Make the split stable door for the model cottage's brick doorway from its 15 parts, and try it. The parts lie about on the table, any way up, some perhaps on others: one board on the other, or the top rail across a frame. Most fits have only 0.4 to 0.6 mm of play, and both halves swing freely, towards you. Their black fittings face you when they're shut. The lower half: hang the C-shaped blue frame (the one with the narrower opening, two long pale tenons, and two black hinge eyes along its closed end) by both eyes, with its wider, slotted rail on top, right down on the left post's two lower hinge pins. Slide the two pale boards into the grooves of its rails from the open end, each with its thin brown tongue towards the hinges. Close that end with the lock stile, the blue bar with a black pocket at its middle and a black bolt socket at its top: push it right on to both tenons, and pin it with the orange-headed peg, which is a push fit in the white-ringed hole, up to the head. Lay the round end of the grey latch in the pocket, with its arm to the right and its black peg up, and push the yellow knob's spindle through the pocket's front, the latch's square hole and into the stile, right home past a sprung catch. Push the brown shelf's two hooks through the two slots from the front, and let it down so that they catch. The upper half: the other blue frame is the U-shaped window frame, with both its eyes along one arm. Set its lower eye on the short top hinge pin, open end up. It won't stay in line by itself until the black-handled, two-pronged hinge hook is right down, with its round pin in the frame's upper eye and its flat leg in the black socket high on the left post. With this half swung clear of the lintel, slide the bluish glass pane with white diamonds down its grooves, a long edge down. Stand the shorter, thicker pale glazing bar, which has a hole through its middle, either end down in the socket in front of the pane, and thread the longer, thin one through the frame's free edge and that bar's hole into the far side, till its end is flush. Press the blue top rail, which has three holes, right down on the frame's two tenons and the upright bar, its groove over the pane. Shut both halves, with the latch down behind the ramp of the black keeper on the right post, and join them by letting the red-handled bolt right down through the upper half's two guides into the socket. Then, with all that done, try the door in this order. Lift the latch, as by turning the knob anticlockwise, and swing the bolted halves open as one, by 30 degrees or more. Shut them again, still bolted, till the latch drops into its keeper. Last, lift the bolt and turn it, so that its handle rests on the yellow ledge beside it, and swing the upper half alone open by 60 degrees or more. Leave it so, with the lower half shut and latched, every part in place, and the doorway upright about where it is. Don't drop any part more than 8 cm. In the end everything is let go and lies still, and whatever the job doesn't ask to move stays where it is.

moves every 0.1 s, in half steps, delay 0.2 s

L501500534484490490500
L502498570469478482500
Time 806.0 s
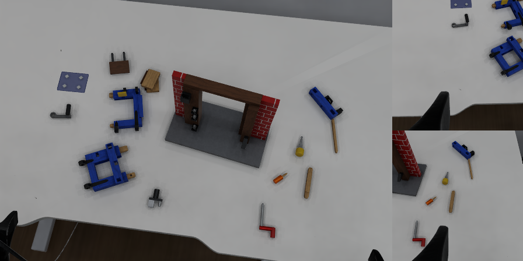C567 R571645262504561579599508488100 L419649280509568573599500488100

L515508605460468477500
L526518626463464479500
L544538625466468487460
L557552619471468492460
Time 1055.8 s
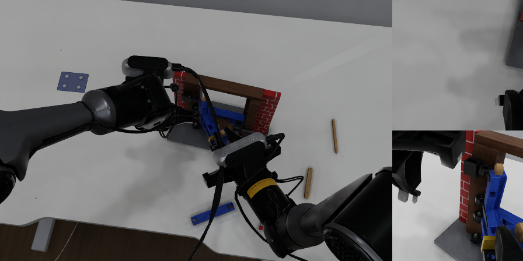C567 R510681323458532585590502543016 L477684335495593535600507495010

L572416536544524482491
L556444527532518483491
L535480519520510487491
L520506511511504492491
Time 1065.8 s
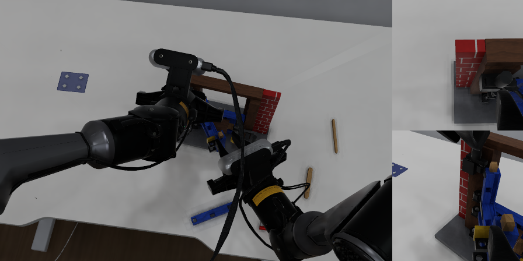C567 R512679319458532585590501544026 L493670338517575564597498477021

L494500497
L496500499
hold
hold
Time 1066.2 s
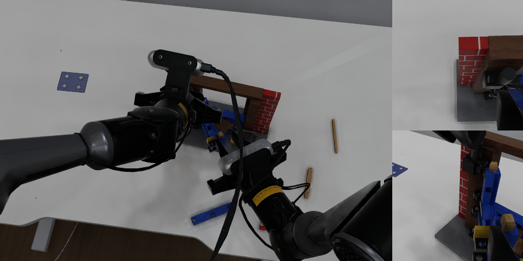C567 R512679319458532585590501544026 L492670338516576564597500477021

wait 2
R537496493486510512500 L479490525499494506500
R575490488473522524500 L457480550496486513500
R600496476464528529500 L430468574489480522500
R600506466460528530500 L409464587483478527500
R563510471472518518500 L395488585471482526540
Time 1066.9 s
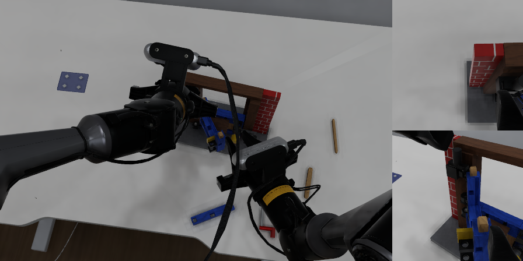C567 R519677319462534586593512536026 L488668342510577563598504480021

R530512482483508508500 L390510578465484525540
R509512491492500501500 L389536570460486520540
R505510493 L387552562460488516531
R503510492 L389560556461490509518
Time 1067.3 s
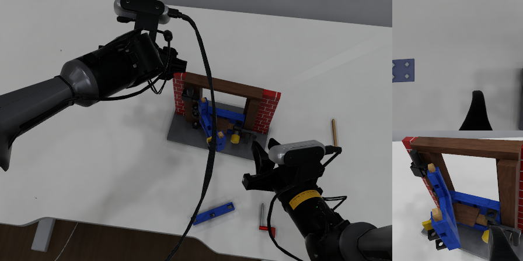C567 R529676316467540585593527523026 L468666357489587548598517491068

R503510494 L388562552460490506506
R503508494 L389566546461494497500
R501506496 L388570540463496493500
L398584534466498487500
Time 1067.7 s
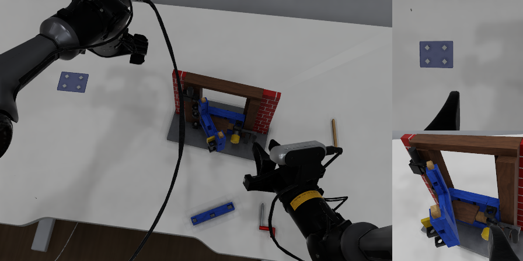C567 R529677315467542585593527523026 L451675365483594529598520493086

L407596531470500484500
L419602525477502481500
L428604522481502480500
L442590520487502482500
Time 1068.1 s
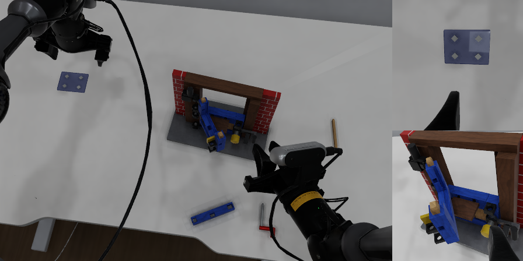C567 R529677315467542584593527523026 L431692370490599507599511491086

L453576523496500482500
L472562520501500490500
L487554520505500493500
L497536519506500497500
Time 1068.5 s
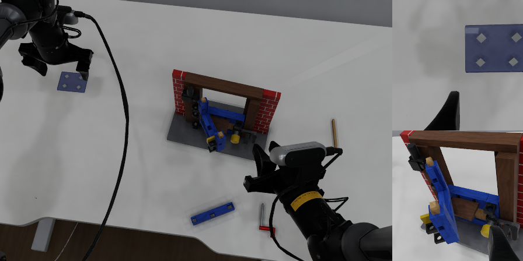C567 R529677315467542584593527523026 L423706370499600498599501490086

L500520516
L498510512
L498506512
L498506512
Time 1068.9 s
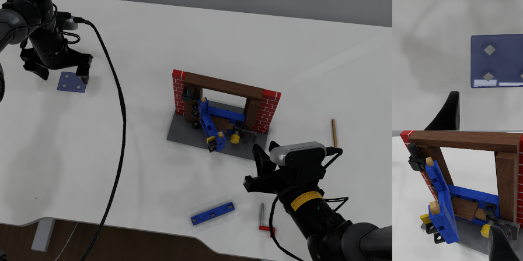C567 R529677315467542584593527523026 L423709371499600499599501489086

L497504510
L497502508
L499500504
hold
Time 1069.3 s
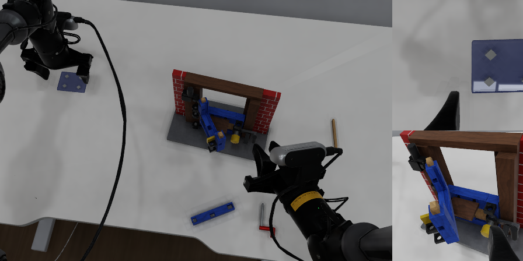C567 R529677315467542584593527523026 L422710372500600500599500490086

hold
hold
L502514502
L504528501
L504540501
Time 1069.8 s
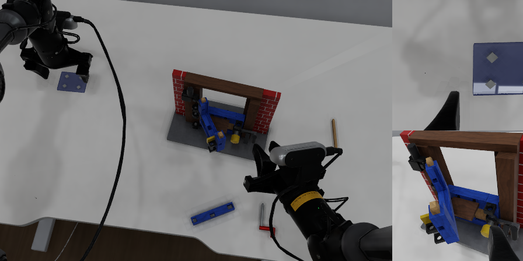C567 R529677315467542584593527523026 L422710372500600501599500490086

L502544500
L502538500
L500532498
L500520498
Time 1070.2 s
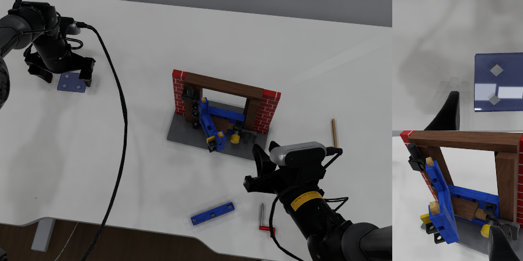C567 R529677315467542584593527523026 L423716373500600501599500490086

L500510498
L499504496500500500468
L499502496500500500468
L499502496498500500482
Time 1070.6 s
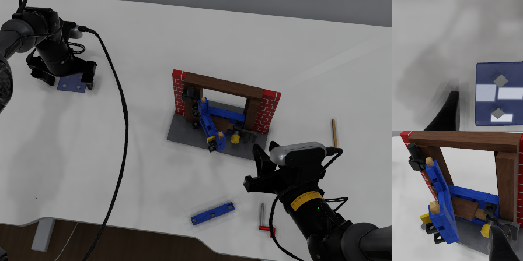C567 R529677315467542584593527523026 L423719373500600501599500490073

L499502494498500500489
L499502496498500500490
L499502496498500500490
L499502496
L499502496
L499502496
L499502496
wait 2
R514524514481512497500 L500478498
R528548526463524493500 L500456498
R528560528443530496500 L534442481497486490490
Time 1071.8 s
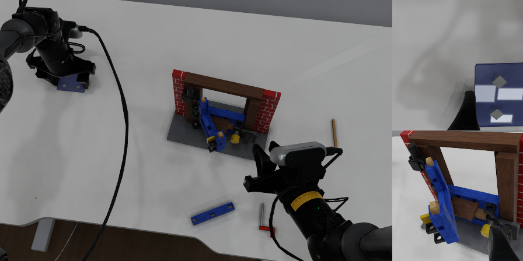C567 R529678315467543584594527523026 L423719373500600501599500490065

R521556523436530501500 L568432466494470483490
R499540506431524512492 L606434447488456473490
R479524493430518520492 L628440434484446470490
R465502479431514526495 L633440423477444469490
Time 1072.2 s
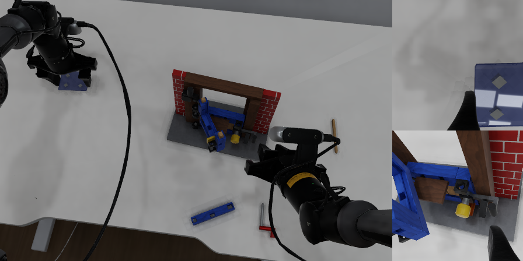C567 R533688318480568570596529499025 L428712369505600498600495499065

R457486470429512528500 L630438419474442469490
R450460460430508532500 L624434416472442470490
R443442453430502534500 L621432414468442472490
R434414447437494539500 L617430409464444475490
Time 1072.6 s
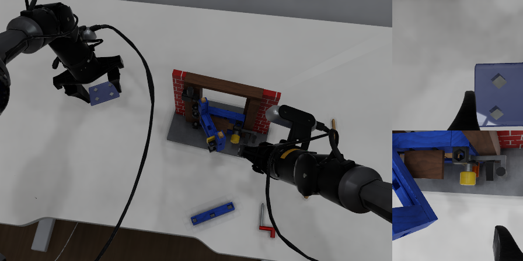C567 R529690315475588540591535479019 L448704356523597490593481531065

R428394443440488545500 L614428405460444475490
R430380445450482547500 L611432398456444476490
R436374448458476546500 L611434396452442476490
R445396455471478538500 L604440393447442479490
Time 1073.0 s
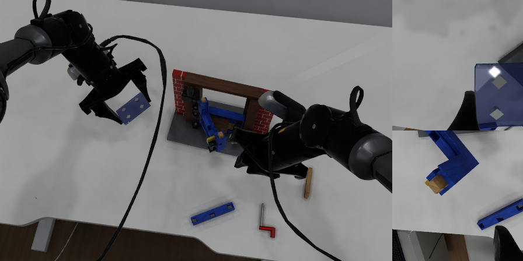C567 R519679309457590506583543465018 L466695341540590482575479562066

R455418464480480531500 L600444391443442480490
R458462476491488521500 L590446395441442484490
R460494485498492512500 L583448398440442486490
R471502494501496508500 L572450407438442490490
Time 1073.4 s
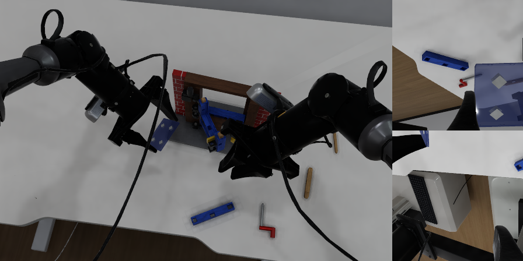C567 R512666302441580486578552465018 L482687322557578472549495587066

R481502497 L564452410438444492490
R490498499 L555456418439446494490
R492496499 L548458425441450496490
R492496499 L530470453459466498490
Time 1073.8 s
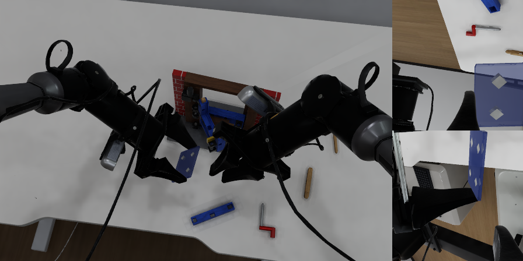C567 R508666301439578484577554466018 L493680305569564468520526594066

R494498499 L517480479480482499490
R496498501 L508488497494492499490
L506490497
L506492497
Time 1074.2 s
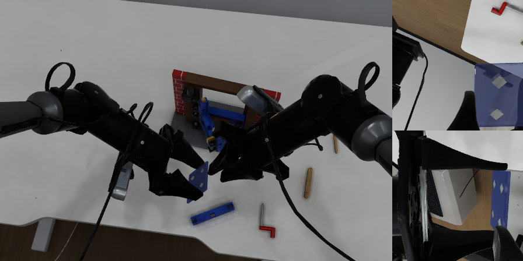C567 R508666301438577485576555466018 L497676298575557468504545589066

L504492497
L504494497
L502494498
hold
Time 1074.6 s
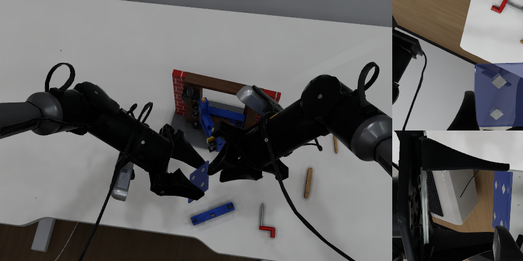C567 R508666301438577485576555466018 L498676298576557468503545589066

hold
hold
hold
R492512499
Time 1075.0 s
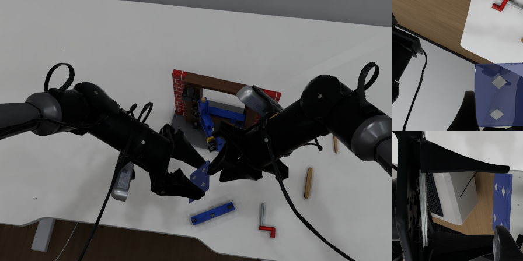C567 R508666301438577485576555466018 L498675298576557469503545589066

R483522496
R475530495
R475534493
R477530495
R481526497
